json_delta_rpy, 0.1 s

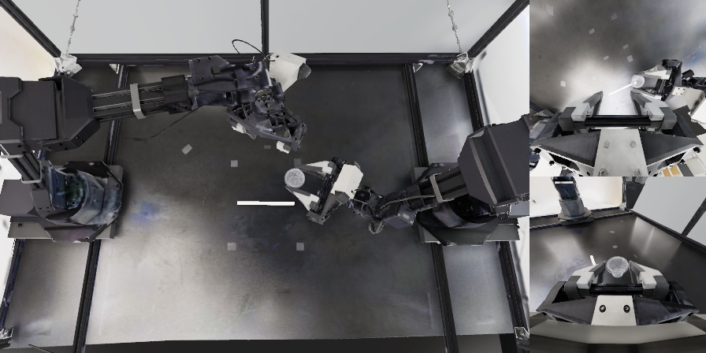R 50 -70 76, 42 87 -27, 90 -43 2, 49. L 106 -7 176, -5 -6 -100, -45 -89 8, 60. Camera -158 -10 809, 28 2 -96, 1 -100 -1

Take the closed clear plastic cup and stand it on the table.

{"right": {"position": {"x": 6.1, "y": 7.4, "z": 3.0}, "grip": 0.78}}
